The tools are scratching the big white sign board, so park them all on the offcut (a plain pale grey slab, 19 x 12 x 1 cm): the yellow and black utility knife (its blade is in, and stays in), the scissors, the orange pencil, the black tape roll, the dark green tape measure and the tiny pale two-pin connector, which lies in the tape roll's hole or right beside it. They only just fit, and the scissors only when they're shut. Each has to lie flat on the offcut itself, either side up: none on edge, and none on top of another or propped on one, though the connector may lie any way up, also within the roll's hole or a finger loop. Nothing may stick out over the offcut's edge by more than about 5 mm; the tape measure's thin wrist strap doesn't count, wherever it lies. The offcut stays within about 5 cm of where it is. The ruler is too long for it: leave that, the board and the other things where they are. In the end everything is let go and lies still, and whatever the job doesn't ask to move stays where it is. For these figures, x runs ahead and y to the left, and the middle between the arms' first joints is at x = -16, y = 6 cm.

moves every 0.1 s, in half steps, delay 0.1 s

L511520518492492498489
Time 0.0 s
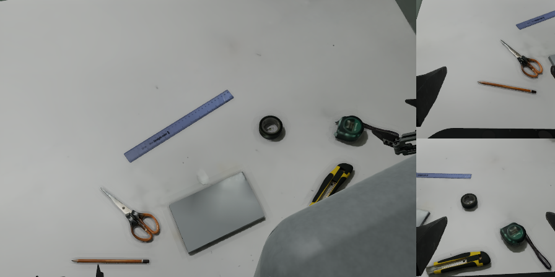C561 R587715385445557561574500567101e670629272 L440720310482560578598502521101e494636180

L523540537486484496489
L533530548491486496492
L528530548489486495486
L529538551485482493488
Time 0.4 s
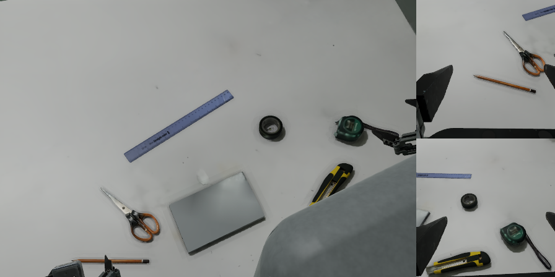C561 R587715385445557561574500567101e670629272 L443728315476567570595503530090e497644186

L532536554487484494491
L532536554487484494485
L529542551485482493487
L531540552488482492491e503554565
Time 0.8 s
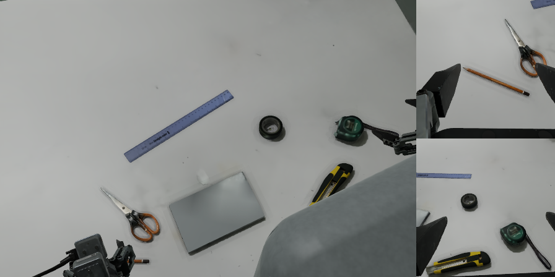C561 R587715385445557561574500567101e670629272 L449736324470576558591503542073e502657197

L530542549488482492486e496548566
L530548549486484491487
L532546550487484490491
L529546547487484490485e440534567
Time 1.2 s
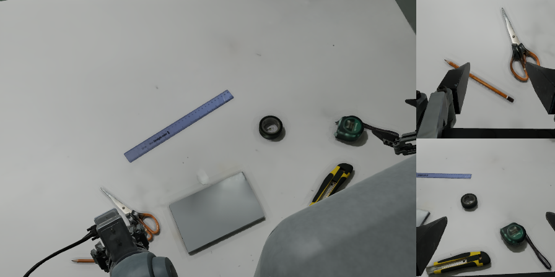C561 R587715385445557561574500567101e670629272 L454744332468581548585503552058e505666210

L526548545485484493487
L527548546486484491491
L529554542488484488486e494530581
L517552534487484490488e496524575
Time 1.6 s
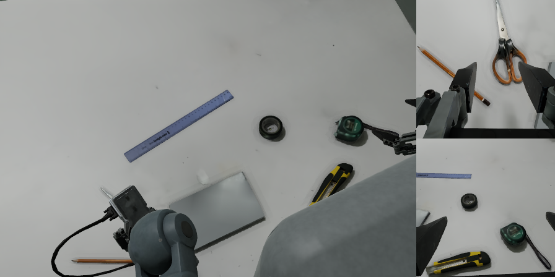C561 R587715385445557561574500567101e670629272 L461754341469589535577502564042e499674226

L518548528489486491491
L513536524492490494500
L508532510494492495495e479506532
L500530504495492496500e464502521
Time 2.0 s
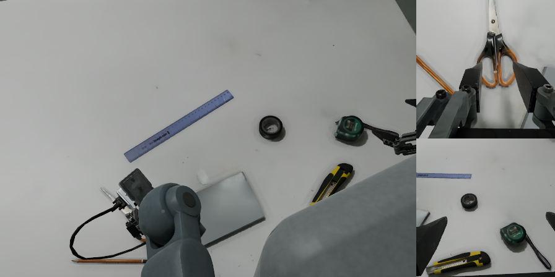C561 R587715385445557561574500567101e670629272 L464762346471592526572502570032e500677238

L495526502496496498500
L501522503496496498500
L502518501496496498500e470498513
L503516503497496497500e457496511
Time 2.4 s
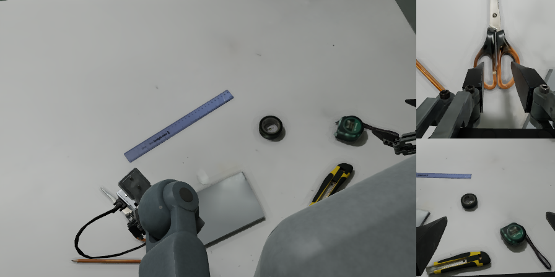C561 R587715385445557561574500567101e670629272 L465767347473594522568502573028e495678242

L495514502
L499516502496498498500
L500514500
L499506502e468496507
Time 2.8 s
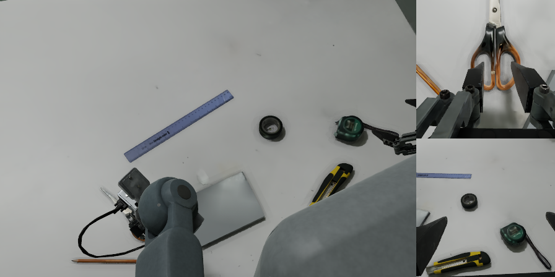C561 R587715385445557561574500567101e670629272 L465770347474594520567502574028e490677244

Le469494501
L496500500
hold
hold
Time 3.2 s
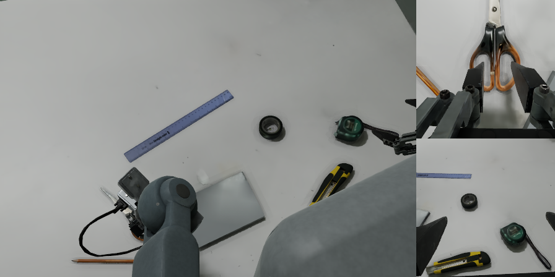C561 R587715385445557561574500567101e670629272 L465770347474594520566503575028e487677244

hold
hold
hold
hold
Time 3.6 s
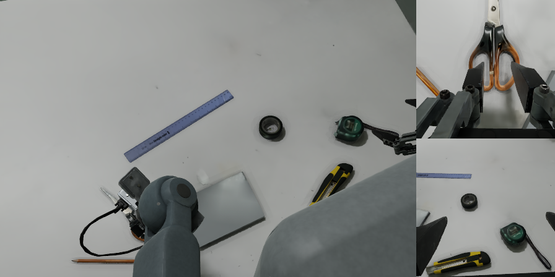C561 R587715385445557561574500567101e670629272 L465771347474595520566502575028e487677245

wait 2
L499510497
L497518497500498500500
L498518495e468494503
L501514498e458492505
L497512501
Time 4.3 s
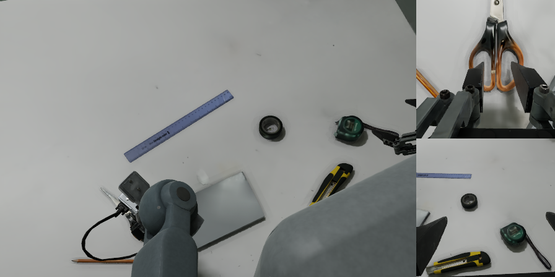C561 R587715385445557561574500567101e670629272 L465773347474595520565502576028e484676245

L502514501
L500514500e477494507
L502514501e472494509
L497508501
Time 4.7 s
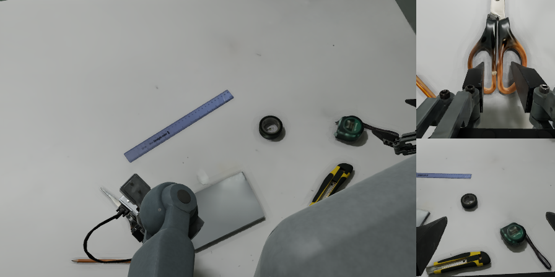C561 R587715385445557561574500567101e670629272 L465776347474595520565502576028e480675246

L503504499500500500472
L502500501500500500472
L502500501500500500482
L502500501500500500489
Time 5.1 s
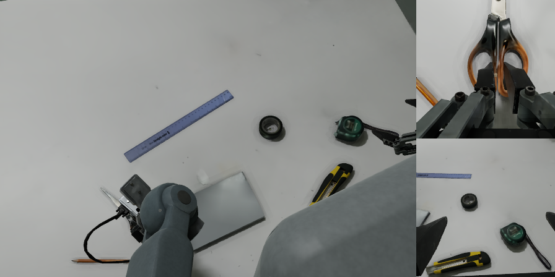C561 R587715385445557561574500567101e670629273 L465777347474594519565503576012e478675247

L502500501500500500489
L502500501500500500489
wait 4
R479518512495498496500 L500490500500508500490
R457536522489496491500 L500480500500516500490
R450534528489496491500 L497476501500516500490
R450534528491496491492 L502480501501518498490e454482490
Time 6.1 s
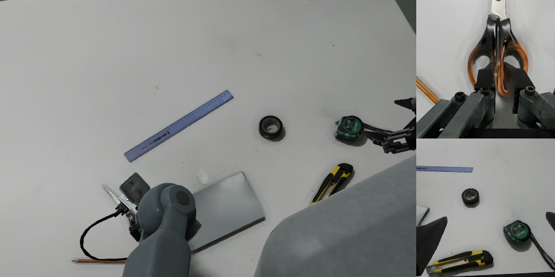C561 R582719388446562557573500568101e669634278 L465775347475595521570503571012e475674246

R447540529489496491492 L504482502503524499490e442476491
R446542532490494489494 L497480503501526503490
R463526523494496493500 L503484503500518500490
R464528521493496492495 L504484506503516499490e457478502
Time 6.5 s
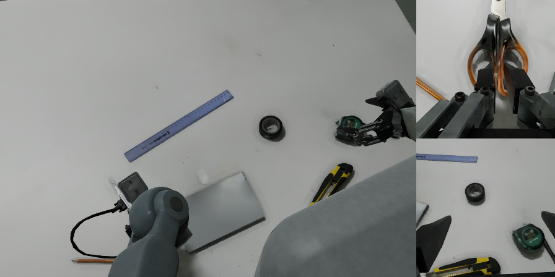C561 R573726393449569551571501570094e665644290 L465772346479595524580503560012e466670244

R456542524488496488495 L503484503502522501490e444472503
R445540534490496489500 L500482504501526503490
R463526523494498495500e484520563 L505486504500518500490
R464530521492498494495e484514568 L505486503500516500490
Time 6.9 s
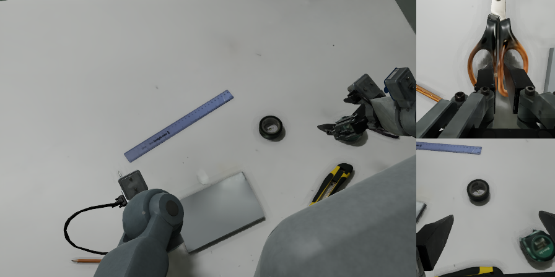C561 R565733397453576545569500572090e660652299 L465770347482595527587503549012e459666244

R460542525491496487495 L507484503500522500490e448468511
R444542531490494489500 L507482503502526501490e437458517
R462528520493496492500e472516562 L499486506502518501490
R466530522493498492500e482498582 L509490504500516500490
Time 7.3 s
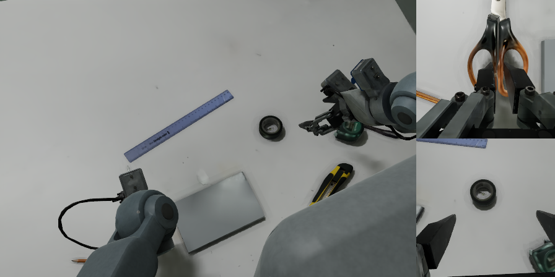C561 R555740402457582538568501574086e653657315 L466767347486595530594503535012e450660246

R462542524491496487500 L514490504500522500490
R451546530489494486500 L512486503500526500490e455464521
R473532525494496489500 L506490501500516500490e456464524
R478538523494496489492 L505490504502516501490
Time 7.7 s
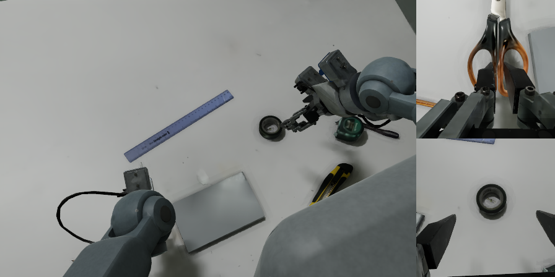C561 R547747406462587531566502575086e647655334 L468765348491595531598502522012e444656248

R471554520491496487492e449484587 L514492502500522500490
R462558529491494485494 L513492501500526500490
R477538522495496491500 L509492504502516501490e471470524
R491546511493498490500e455492545 L511494501500520500490e467466529
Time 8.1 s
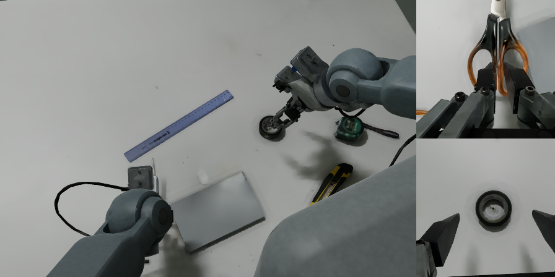C561 R540756410468591525564502577078e637653349 L471764348496595532600502508012e440652251

R497566507490498489500e446494546 L517492501499530502490
R493554510493496490500 L511494501499524502490
R501526507498498495500 L517496501500526500490
R505508504 L521496503500534500490e473464538
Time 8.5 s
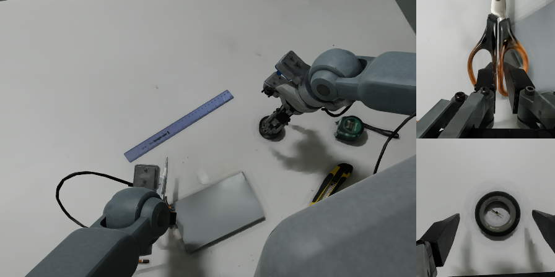C561 R538766411472594520563502578078e628652356 L474763349501595533599503490012e435646256

Re497478525 L521498503500538500490e471458548
Re497474531 L515498505501540503490
R506498507 L517500501499538502490
R505500504 L521502503500538500490
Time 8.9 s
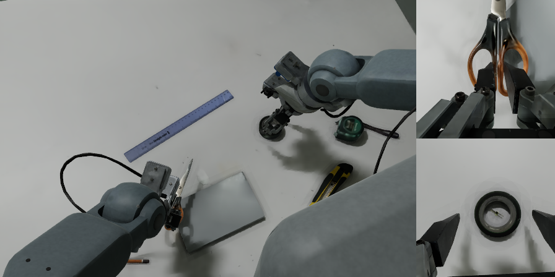C561 R538766411473594520562502578078e628650359 L479763350510594531593503463012e431640264

L522502504500538500490
Re496474529 L521502503499538502490e491470553
Re494468532 L522502506500538500490e495468559
R507498508 L519504507500540500490
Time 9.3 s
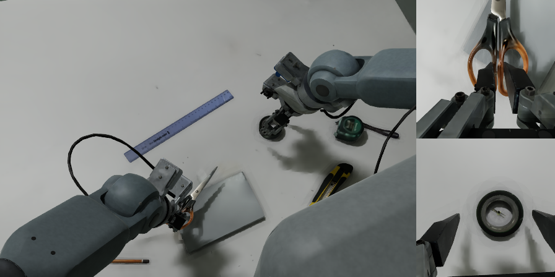C561 R538767410472594519563503578078e627649361 L483764351517594528582502442012e430636271

R504502500 L514508502499538502490
R503502497 L519510502499538502490
Re493474525 L516512503500536500490
Re491470529 L510514502500532500490
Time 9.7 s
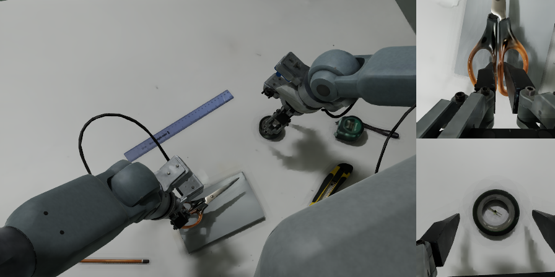C561 R539767411473594520562502578078e627647362 L488765352524594522562502421011e430633281

R500498504 L502514501499522502490
L499512502499516502490
L500514500500516500490
Re492478523 L497514501500516500490
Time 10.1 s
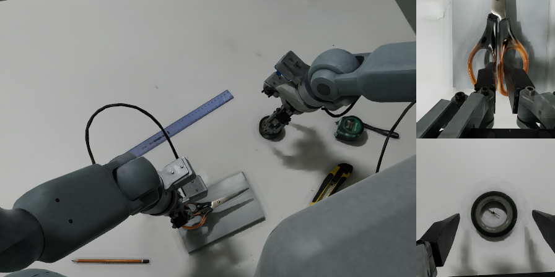C561 R539766412473594520562501578078e626644366 L490767353528594517545502411011e433632288

Re491474524 L496516498500516500490
R504498506 L497510501500512500490
R504500500 L496504498
R503502499
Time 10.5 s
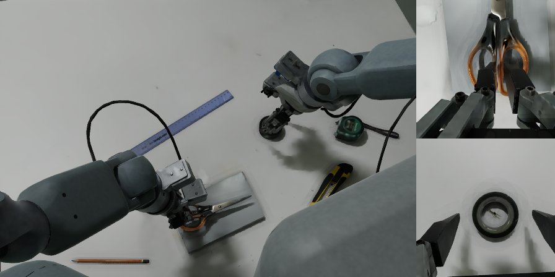C561 R538766412473594520562501578078e625641368 L490770353530594514536502407011e434632291

hold
hold
hold
hold
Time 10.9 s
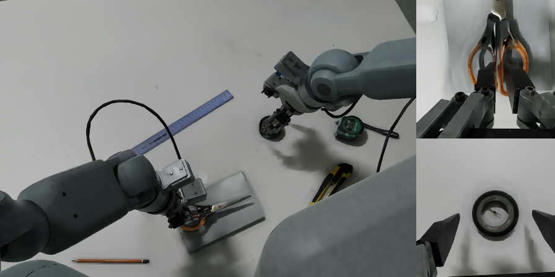C561 R539766411473594520562502578078e625641368 L490770353530594514536502407011e434632291

hold
hold
R502510501 L501510498
R503518499 L501518498
R501516494 L501518498
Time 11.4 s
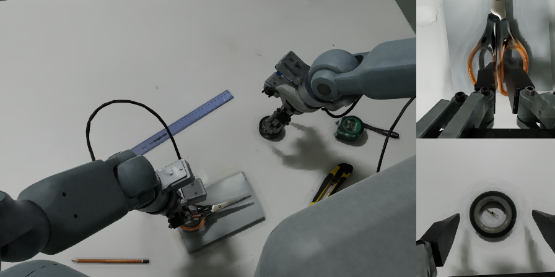C561 R539767412473594520563501578078e625641369 L490771353530594514536502407011e434632291

R500516491 L501512498
R498516495e484494510 L500508500
R498518495e483492512 L500510500
R499514497 L500510500
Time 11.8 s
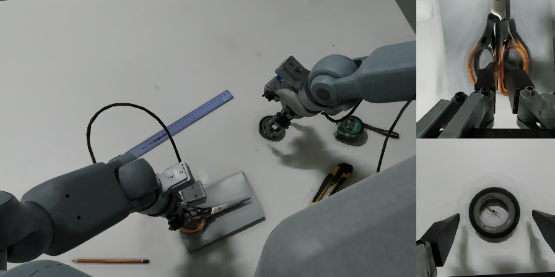C561 R539770411473594520563501578078e623641369 L490773353530594514536502407011e435634291

R499514497 L501510498
R497514497 L501510498
R498510495498500499467 L503506499
R498506495498500499467
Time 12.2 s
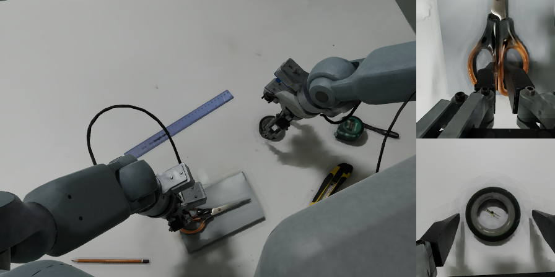C561 R539772412473594520563501578078e621641370 L490774353530594514536502407011e436634292

R498502495500500500476
R500502496500500500488
R498502495499500502488
R498502495497500501488
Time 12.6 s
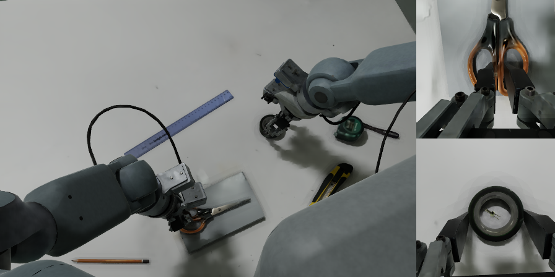C561 R539773412473594521563501578057e621642370 L490774353530594514536502407011e436634292

R500502496
R502502496
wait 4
L500500500500498500516
L500500500500498500516
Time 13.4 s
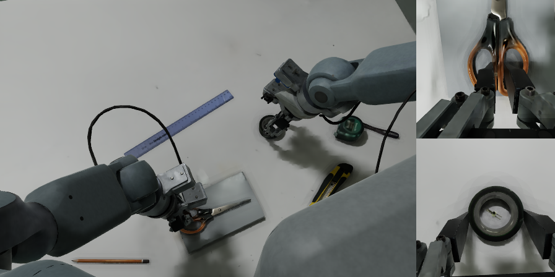C561 R539773412473594520563502578057e621642370 L490774353530594514536502407011e436635292

L500500500500500500514
L500500500500500500505
hold
hold
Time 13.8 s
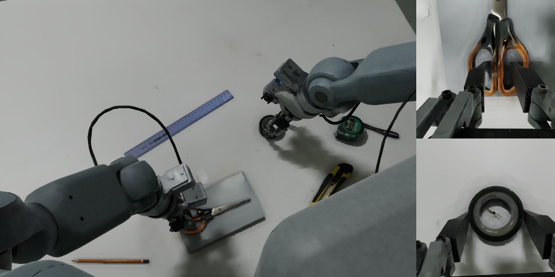C561 R539773412473594520563502578057e621642370 L490774353530594514537502407026e436635292

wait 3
R501494498 L500498500
R501488498 L500496500
R500470500 L500492500
R497454507 L499488502
R477440498 L498484504
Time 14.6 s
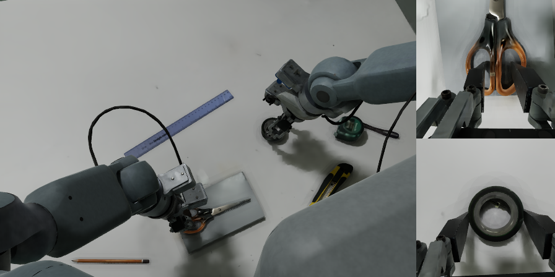C561 R540771409474595518563502578057e623640370 L490774352530595514537502407026e436634291

R461436480e510470516 L501482503
R465454481e501474518 L501486503
R464468479 L503480503
R462476467 L501472503
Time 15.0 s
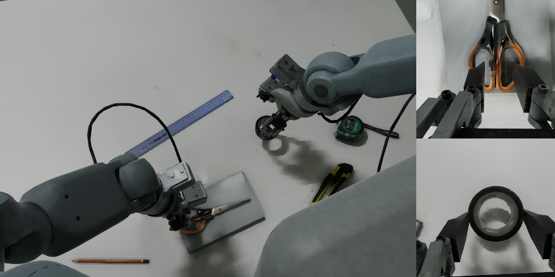C561 R536762405473595518563503578057e625636372 L490772352529595514537502407026e435633291

R463480470 L500476504
R456486466 L494460499500506500500
R460488468e477502507 L484440492500510500500
R454490461e473500510 L482440496502508501500
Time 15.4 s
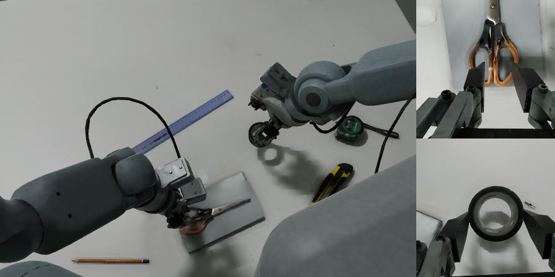C561 R530760398474595519563502577057e623637372 L489765352530595513535502406026e432629289

R458490467 L468468483501510498500e476476471
R462490472 L451488468499514497500e478484466
R456492462 L429496467500510500500
R454492461 L430498470502512501500
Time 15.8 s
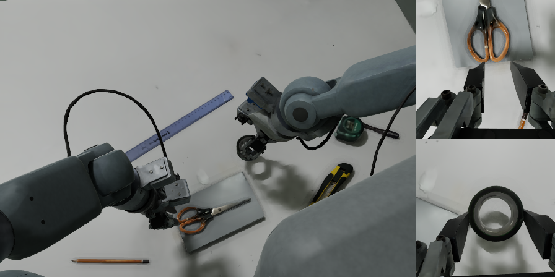C561 R524760390474595519563502578057e619639372 L483759348531594511528502404026e427624285

R455492464 L431500468499512502500
R455490464e467506505 L427504466499512502500
R469492481e474496508 L453502483500506500500
R470492484 L452504480499506502500
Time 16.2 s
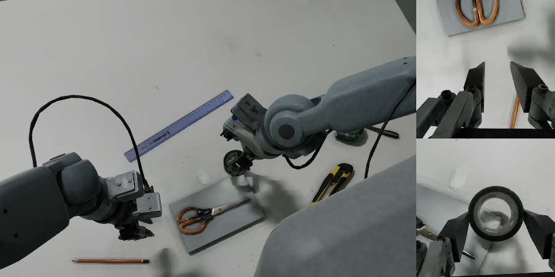C561 R516760380474595518563503578057e613642372 L469759342532594509519503402026e424620280

R467494480 L446502473500512500500
R458496463 L426504466499512502500e490496469
R472494478 L448502478499506502500e493500477
R474498484 L457508483500506500496
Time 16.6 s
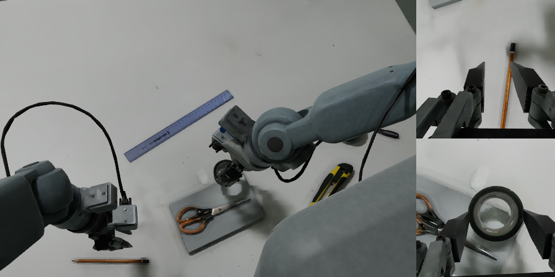C561 R510760374474595518562502578057e608644371 L458760336532595506511502401026e423619276

R474502486 L455514479501510498500
R468504479 L443518471499510502500
R476502489 L453514474499506502500
R484506497 L474520486499506502500
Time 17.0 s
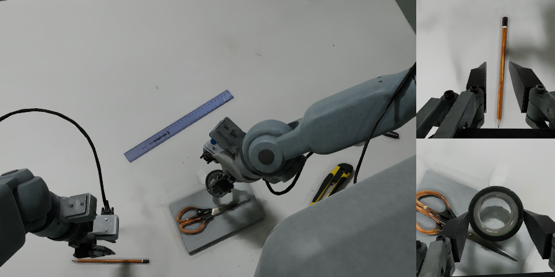C561 R506761369473595518562503578057e605647370 L451762333533594505505503400023e422619275

R487508499e482500501 L484526491
R490508502e483498503 L495526496498504499500
R489504506 L495522496
R490502508 L493518497500504500500e506518501
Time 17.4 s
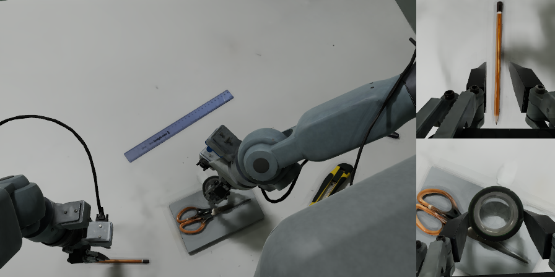C561 R505764366474595518563502578057e602648369 L447767331533594503502503400023e424622276

R490502507 L495516496e505516498
R492504503 L497514501
R490504502 L499512502
R490502502 L497510501500502500500
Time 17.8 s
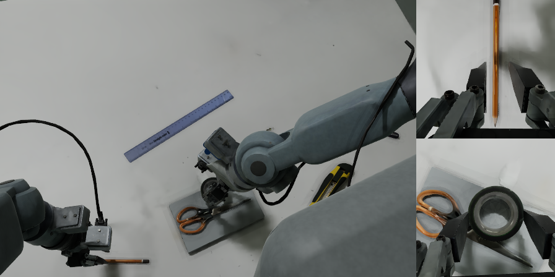C561 R504766366474595519563502578057e600649368 L446770330533595502501502400023e425624277

R492498507 L497506501
R494496508
R493494510
R494494508
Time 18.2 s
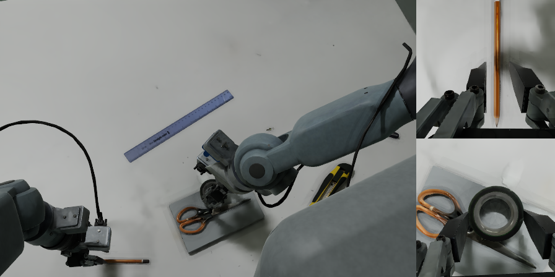C561 R503766365474595518563502578057e600649368 L446771331532595502500502400023e425625277

R494494508
R495496506
R497496505
R498498504
R498498504
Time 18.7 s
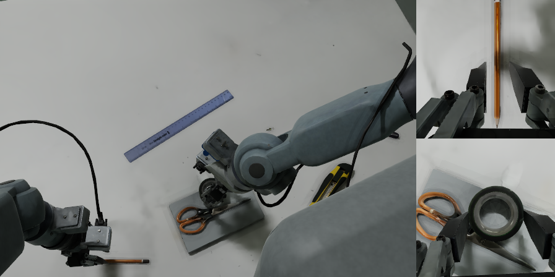C561 R503766366473594519563502578057e600649368 L446771331533595502500502400023e426626278

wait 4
R502508501 L501510498
R504518500 L499518497
R506516496 L499516497
R505514494 L496514498
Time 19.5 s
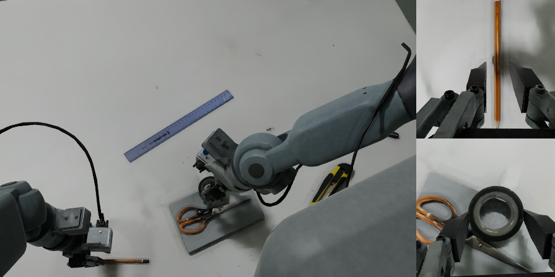C561 R502767367473594520563502578057e599649368 L446773331533594502499502400023e426627278

R502510496 L497514501
R503510495 L500514500
R503512495 L500512500
R501512494 L500512500
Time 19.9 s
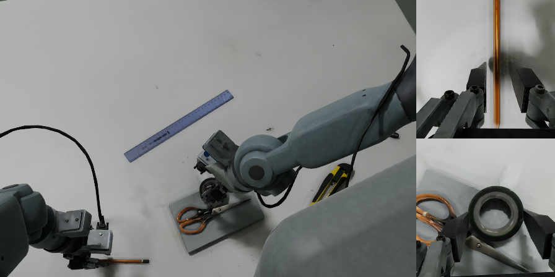C561 R503769367473594520563502577057e599650367 L446775330533595502499502400023e428629279

R503510495 L500510500
R503506493 L499508502
R502504490 L499506502
R502504490 L500504500
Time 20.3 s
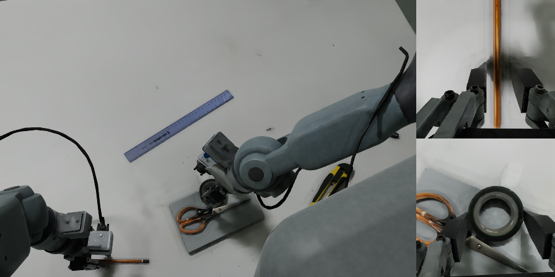C561 R503770367473594520563502577057e599650367 L446777330533594502499502400023e428630280

R502504490 L500504500500498500477
R503504493 L500504500500498500478
R503502495 L499504497500500500486
R502502496 L501502498500500500494
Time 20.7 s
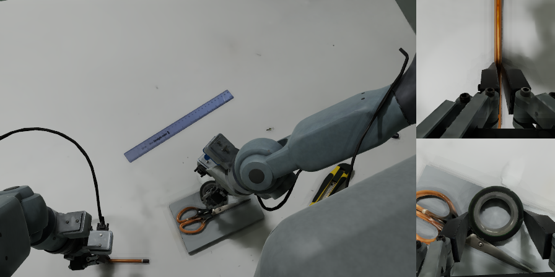C561 R503770366473594520563502578057e599651367 L446777331533594502500502400006e429630280

L501502498500500500494
L501502498500500500494
hold
hold
hold
hold
R499500497
R500500496
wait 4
R499500497500500500514
R500500500500500500513
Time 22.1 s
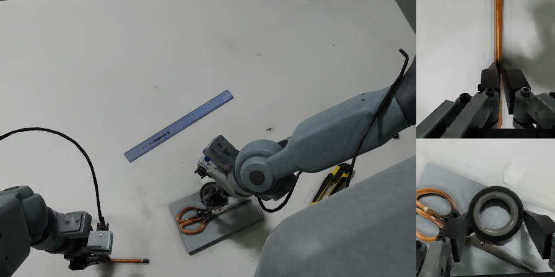C561 R503770365473594520563502578057e599651366 L446777331533594502500502400006e429630280

R500500500500500500511
hold
hold
hold
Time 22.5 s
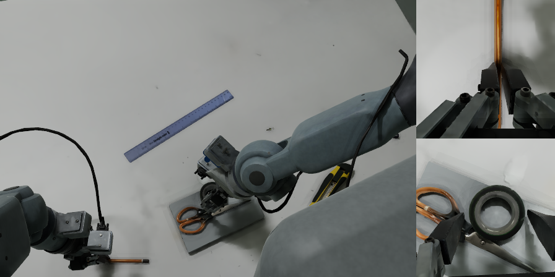C561 R503770365473594519563502578069e599651366 L446777331533594502500502400006e428630280

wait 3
R499498502
R499496502
R499492502
R502490501
R501486503 L501478498500496500494
R501482503 L503454499500492500494
R499478502 L523440513500486500494
